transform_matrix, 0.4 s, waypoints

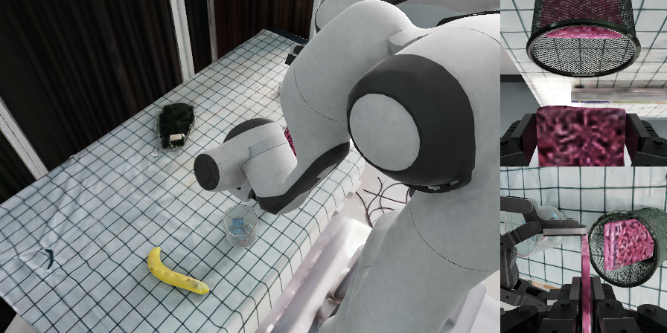R 376 -42 225, -3 57 -82, 3 -82 -57, 5. L 371 16 166, 3 -82 -58, 100 4 0, 56. Camera 18 548 880, 42 -48 -77, -75 -66 -1
right matrix: 0.999 0.029 -0.034 0.376 0.043 -0.819 0.572 -0.042 -0.011 -0.572 -0.820 0.225; gripper: 0.005
left matrix: -0.025 0.999 0.033 0.371 0.575 0.041 -0.817 0.016 -0.817 -0.001 -0.576 0.166; gripper: 0.056

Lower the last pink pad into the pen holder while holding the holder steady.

right matrix: 0.999 0.029 -0.034 0.375 0.043 -0.820 0.571 -0.041 -0.012 -0.572 -0.820 0.224; gripper: 0.000
left matrix: -0.024 0.999 0.033 0.372 0.575 0.041 -0.817 0.016 -0.818 -0.001 -0.576 0.165; gripper: 0.070
